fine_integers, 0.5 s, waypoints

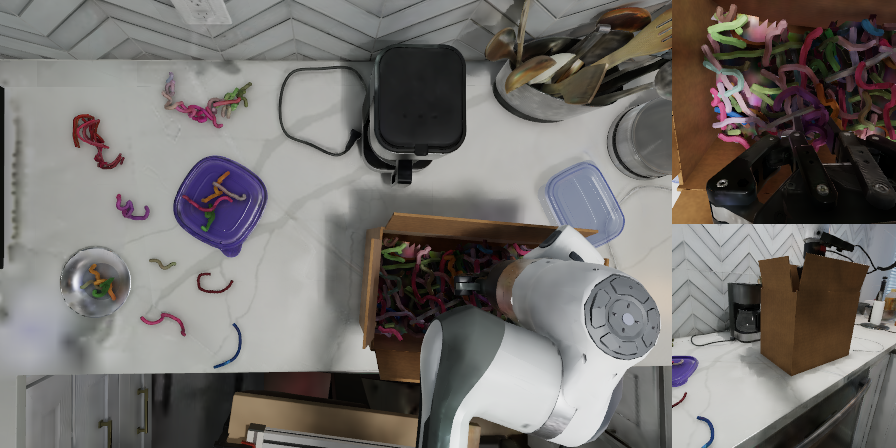R 515 -101 230, 0 0 -100, -16 99 0, 25. Camera 542 154 967, 3 -2 -100, 15 -99 3
51546,-10100,23006,-2517,31299,-57,2536

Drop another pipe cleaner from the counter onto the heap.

48738,-6200,28341,-2320,31343,8,4733
